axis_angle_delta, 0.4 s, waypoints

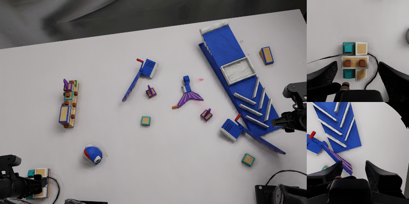R 203 -356 140, 16 -3 -99, -1 -100 3, 48. L 117 463 75, 26 -1 -97, 3 -100 2, 84. Camera -4 -1 843, 42 6 -91, -8 -99 -10

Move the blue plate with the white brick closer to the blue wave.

right position: 0.0 -0.1 0.1; rotation: -0.30 -0.94 0.16 0.4; gripper: 4.8
left position: -0.7 0.5 -0.5; rotation: 0.94 -0.26 0.22 1.6; gripper: 8.6
